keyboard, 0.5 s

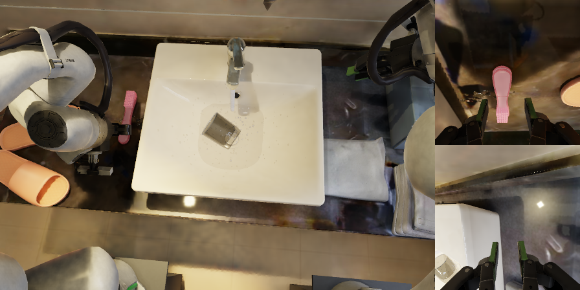R 343 793 490, -57 78 26, 79 60 -7, 32. L -323 852 361, 1 92 38, -100 0 3, 54. Camera 918, -4 94 34, 100 4 0

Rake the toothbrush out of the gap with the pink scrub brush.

R> r1 s1 L> d1 f1 s2 e1
